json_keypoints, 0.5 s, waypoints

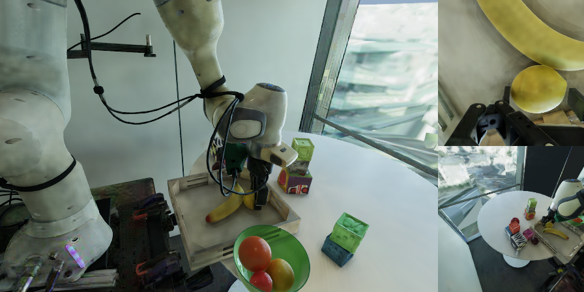R 482 -29 29, 0 0 -100, 36 93 0, 72. Camera 183 -449 488, 33 81 -48, 93 -36 3
{"arm": {"points": [481.7, -29.6, 148.9, 465.6, -72.4, 28.8, 498.3, 13.8, 29.0]}}

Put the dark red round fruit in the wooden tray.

{"arm": {"points": [467.8, -14.0, 196.4, 450.2, -56.8, 76.4, 486.0, 28.5, 76.4]}}
